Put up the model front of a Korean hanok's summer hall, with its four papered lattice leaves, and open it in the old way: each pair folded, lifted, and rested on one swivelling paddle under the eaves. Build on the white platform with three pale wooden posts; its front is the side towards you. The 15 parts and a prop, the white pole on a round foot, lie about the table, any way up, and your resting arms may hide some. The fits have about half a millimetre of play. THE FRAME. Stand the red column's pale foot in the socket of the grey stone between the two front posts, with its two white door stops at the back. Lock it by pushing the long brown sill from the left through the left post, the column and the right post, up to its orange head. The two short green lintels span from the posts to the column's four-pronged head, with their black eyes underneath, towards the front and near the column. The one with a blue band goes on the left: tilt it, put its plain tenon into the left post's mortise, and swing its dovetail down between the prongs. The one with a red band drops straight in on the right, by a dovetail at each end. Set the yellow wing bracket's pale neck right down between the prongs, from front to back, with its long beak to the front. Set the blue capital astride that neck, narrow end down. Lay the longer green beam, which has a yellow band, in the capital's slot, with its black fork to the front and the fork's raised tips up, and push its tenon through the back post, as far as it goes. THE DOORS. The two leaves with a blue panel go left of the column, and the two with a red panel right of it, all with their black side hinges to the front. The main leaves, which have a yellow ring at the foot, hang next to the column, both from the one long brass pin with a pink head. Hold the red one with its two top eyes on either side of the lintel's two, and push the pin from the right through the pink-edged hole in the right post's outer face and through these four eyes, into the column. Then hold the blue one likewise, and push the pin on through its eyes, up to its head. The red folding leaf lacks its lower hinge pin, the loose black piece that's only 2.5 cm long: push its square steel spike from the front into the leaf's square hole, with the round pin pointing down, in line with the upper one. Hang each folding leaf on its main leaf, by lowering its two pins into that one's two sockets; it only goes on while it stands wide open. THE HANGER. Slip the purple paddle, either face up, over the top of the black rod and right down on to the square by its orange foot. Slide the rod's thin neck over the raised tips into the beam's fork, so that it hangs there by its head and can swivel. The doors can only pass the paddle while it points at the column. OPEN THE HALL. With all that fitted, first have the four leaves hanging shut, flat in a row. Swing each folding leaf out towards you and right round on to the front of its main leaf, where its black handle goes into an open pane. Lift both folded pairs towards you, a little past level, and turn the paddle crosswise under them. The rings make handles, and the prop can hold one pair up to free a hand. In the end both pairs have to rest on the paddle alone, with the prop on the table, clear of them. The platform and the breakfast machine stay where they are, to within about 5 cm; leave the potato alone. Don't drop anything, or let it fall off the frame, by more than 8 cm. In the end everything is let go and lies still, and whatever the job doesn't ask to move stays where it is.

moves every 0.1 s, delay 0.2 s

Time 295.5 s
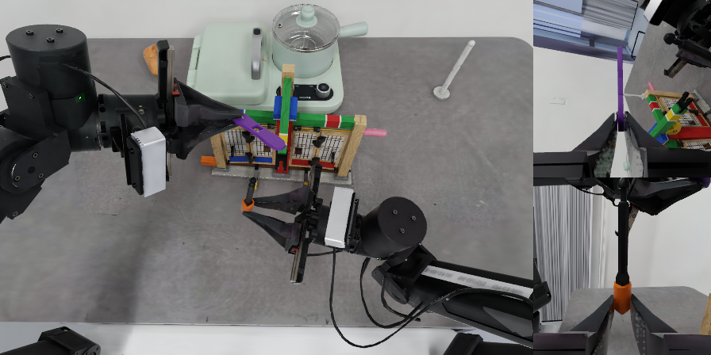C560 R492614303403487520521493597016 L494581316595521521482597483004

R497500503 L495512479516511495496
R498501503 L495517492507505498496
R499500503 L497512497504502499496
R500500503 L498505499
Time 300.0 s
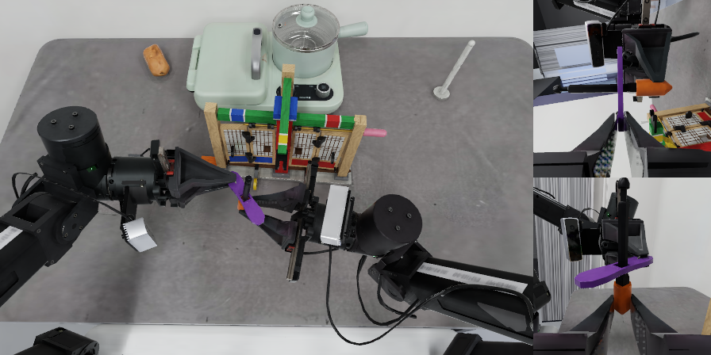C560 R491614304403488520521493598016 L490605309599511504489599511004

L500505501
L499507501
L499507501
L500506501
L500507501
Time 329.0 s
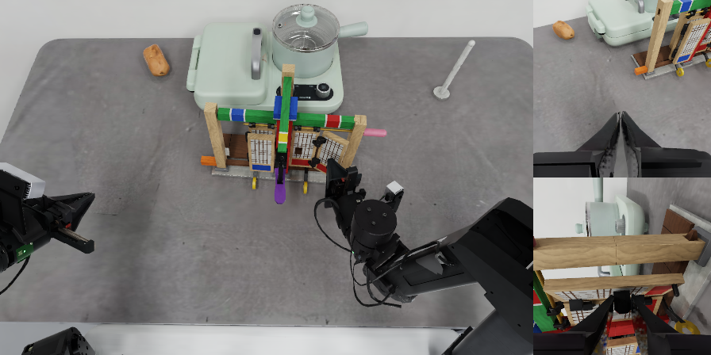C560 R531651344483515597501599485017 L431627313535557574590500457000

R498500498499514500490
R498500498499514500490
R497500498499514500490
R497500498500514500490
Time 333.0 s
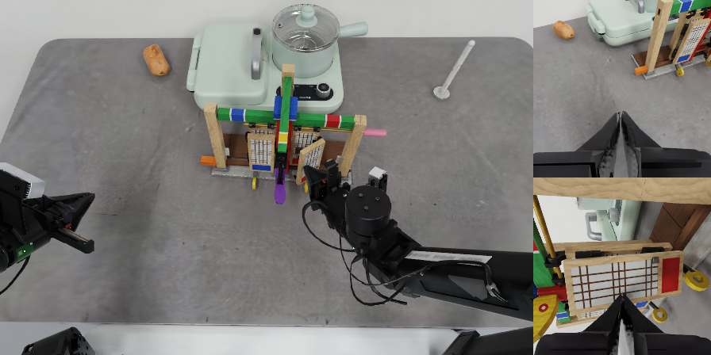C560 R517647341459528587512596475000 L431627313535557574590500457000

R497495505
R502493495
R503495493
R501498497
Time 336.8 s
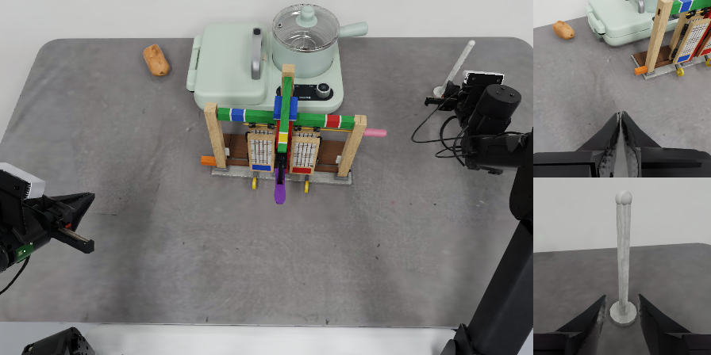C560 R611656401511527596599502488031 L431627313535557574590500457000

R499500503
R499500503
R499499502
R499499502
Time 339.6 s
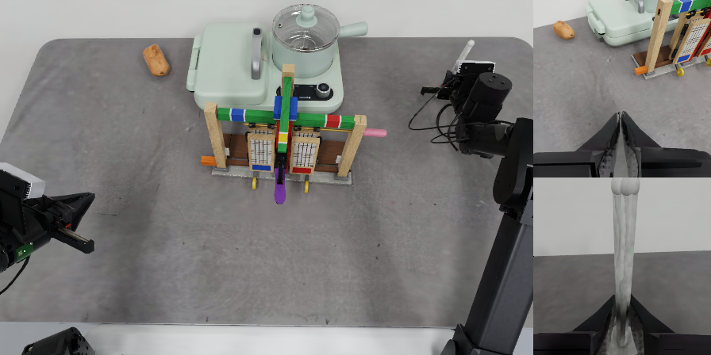C560 R612659413509526596600500491012 L431627313535557574590500457000

R499477499 L498477514499500503505
R496473484493493496490 L498464525498498505500
R494472471489486492490 L500459531496497506500
R486484453485477490490 L505456538495496506506
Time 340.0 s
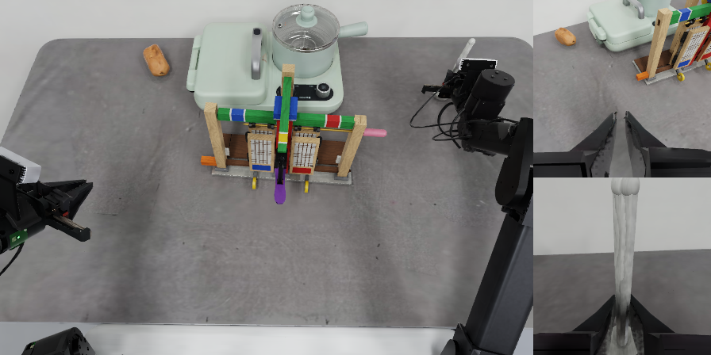C560 R611655411508530595600498493012 L431618319534558574590503456001

R478497441482473489490 L509458541495495506506
R466503436483470492490 L518462543495494506506
R461500437487470494490 L525467542495493506500
R458498438491471498490 L536474537496492506505
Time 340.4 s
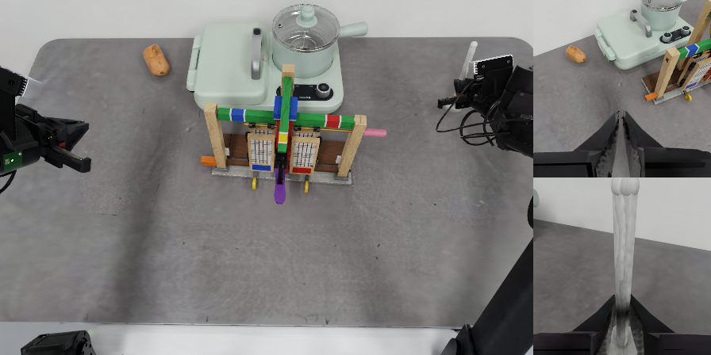C560 R605650392485549586596488524012 L437600335528563572590509457003

R457497439494472500490 L544480532497491506500
R455496440496473503490 L552486522499491505500
R454494440498474504490 L556491515500490505500
R453493440500475507490 L558495503502490504500
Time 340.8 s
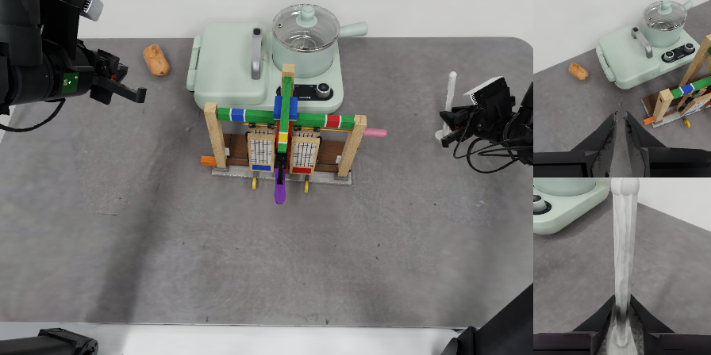C560 R591650369459557571583491555012 L456590348520566572591514462006

R453491441501475508490 L559499495504490503500
R453490441502476510490 L558502486506491502506
R452490440504477512490 L557503481507492502506
R451490439505478515490 L554505476509493500506
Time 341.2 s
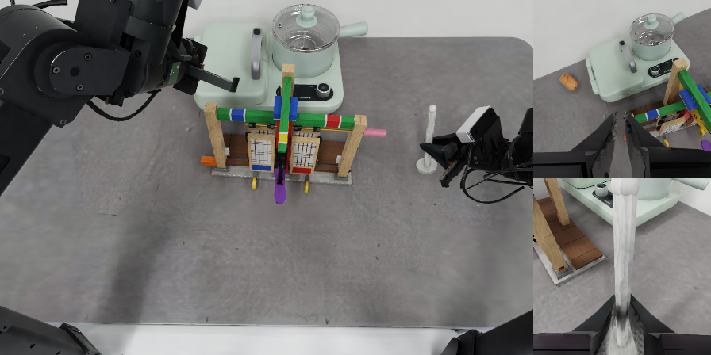C560 R575648348436553555564497577012 L481588345512563576593519469008

R451491440506479516490 L552507472510493499500
R456497445507482516490 L550511469512494497500
R461502449507484517490 L550516467512495497500
R474507466506490512490 L548522467513496495505
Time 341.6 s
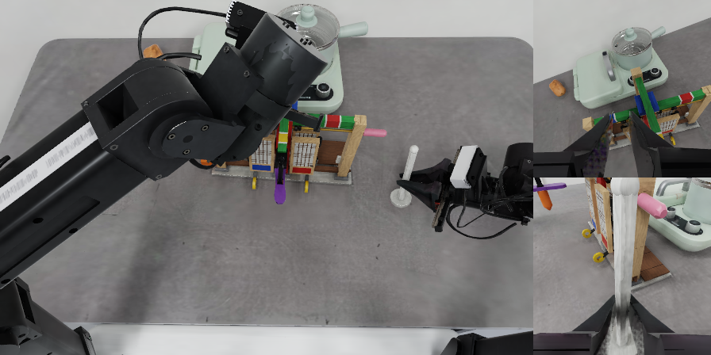C560 R560648330419541542546501589012 L500590335510556582594521474014

R485508481504494508490 L546528467513496494505
R493503493503497505490 L541536471512497492505
R495498495502498504490 L538542474512497492500
R495495495501499504490 L532550483511497491500
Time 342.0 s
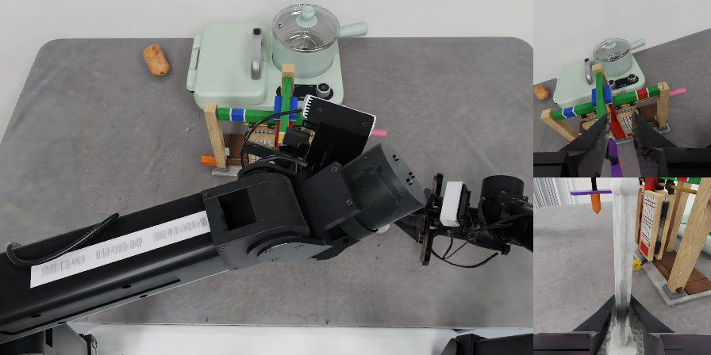C560 R552653319411530534535500594012 L521602319513542590596519477019

R496496495500499504490 L528556488510497491500
R496496496500499504490 L519560498508496491500
R496496496500499504490 L513562503507496492500
R496495496500499504490 L504563511506496494500
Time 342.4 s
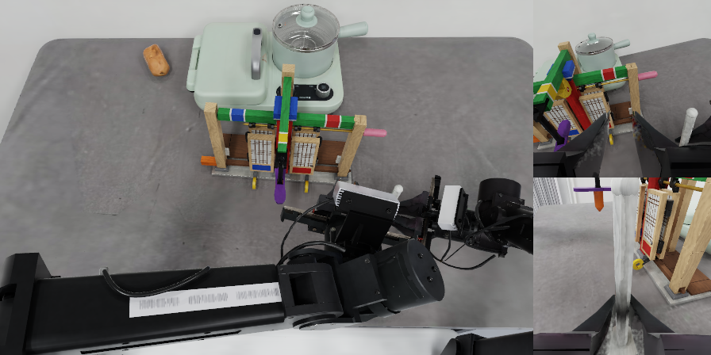C560 R552653319411530534535499594012 L532623313516531594597511480020

R496494496500499504490 L498563517505495494500
R496494496500499504490 L489560525505495495500
R497494496499499504490 L483559528505495495500
R497494496499499504490 L479551528505496496500
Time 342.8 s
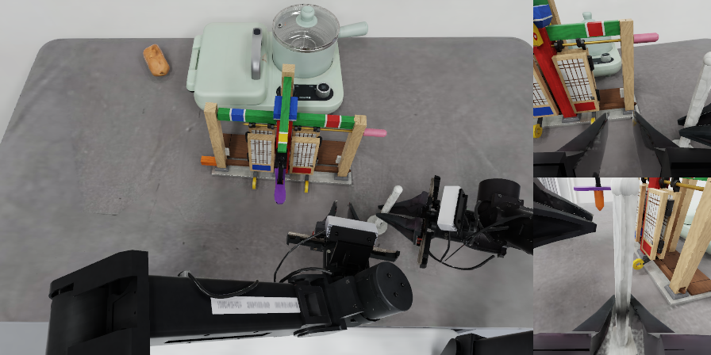C560 R552654319411530534535498594012 L532645317515526596599505484020

R497494496499499504490 L477545526505496497500
R497494497500500504490 L479532521504497498500
R497494497500500504490 L481525516504498499500
R497493497500500504490 L489513508
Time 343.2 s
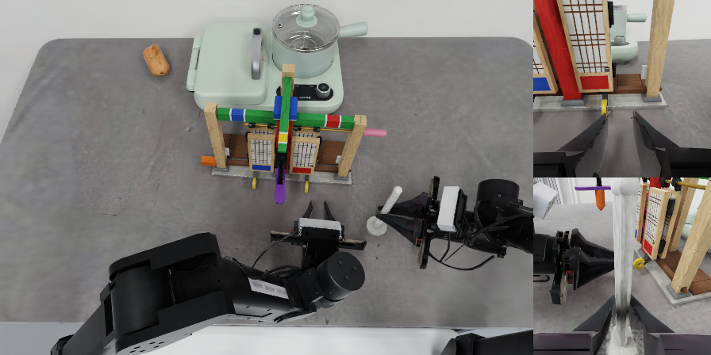C560 R552654318410530533534499594012 L524665329510519598599500490020

R497493497500499504490 L494508502
R497493496499499504490 L497504499
R497494497499499504490 L497506499
R497494497500500504490 L497506499
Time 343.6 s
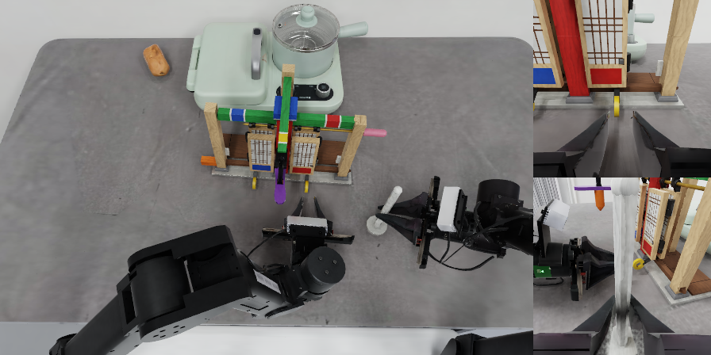C560 R552654318410529533535499594012 L522666331510516598599498490020

R497493497500500504490 L496506499
R497493497500499504490 L496506498
R497493497499499504490 L497506498
R497494497499499504490 L497506499
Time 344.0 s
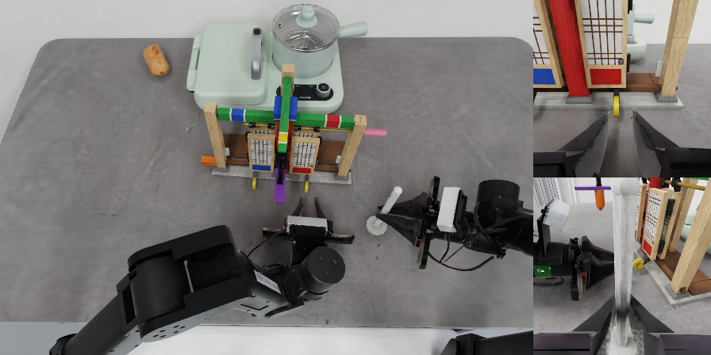C560 R552654318411529534535499594012 L522667331510516598599498490020

R497494497500500504490 L497506499
R497493497500500504490 L497506499
R497493497500499504490 L497506499
R497493497499499504490 L497506499
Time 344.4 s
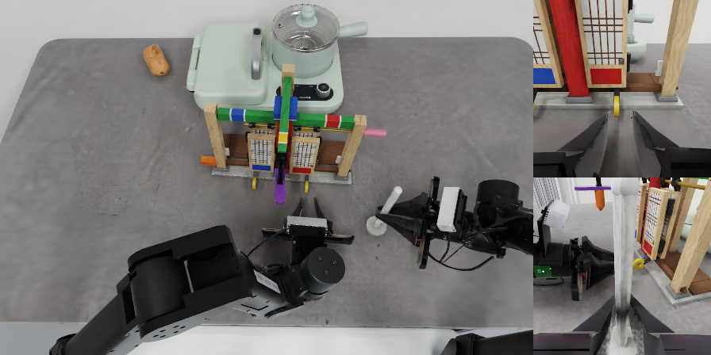C560 R552654318411529534535498594012 L522667331510516598599498490020

R497494497499499504490 L497505499
R497494497500499504490 L497503499
R497493497500499504490 L498502499
R497493497500500504490
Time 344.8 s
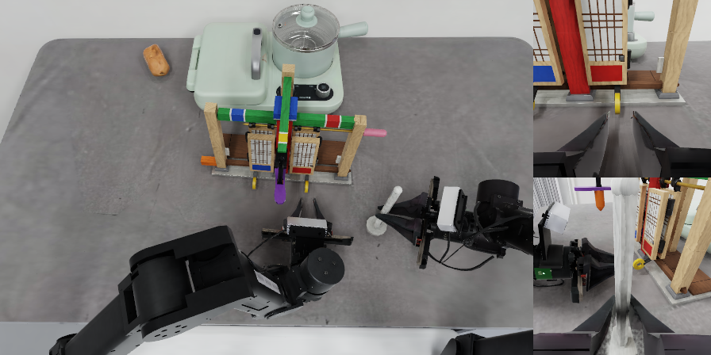C560 R552654318410529533535499594012 L521668331510517598599499490020

R497493497500500504490
R497493497500499503490
R497493496499499504490
R497494496499499504490
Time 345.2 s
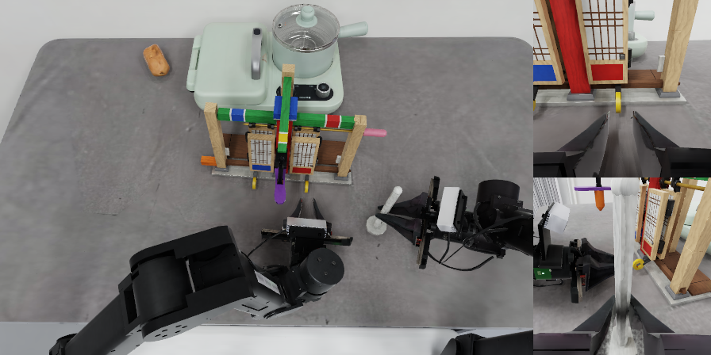C560 R552654318410529534535498594012 L521668331510517598599500490020

R497494497499500504490
R498494497500500503490
R498494497500499503490
R497494497499499504490
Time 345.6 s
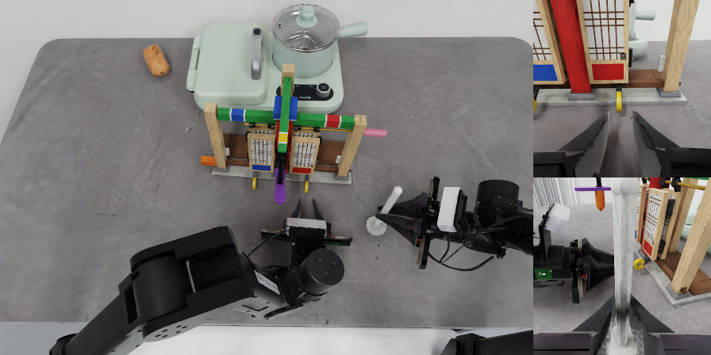C560 R552654318410529534535499594012 L521668331510517598600500490020

R497494497499500504490
R497494497500500503490
R497494497500500503490
R497494496499499504490
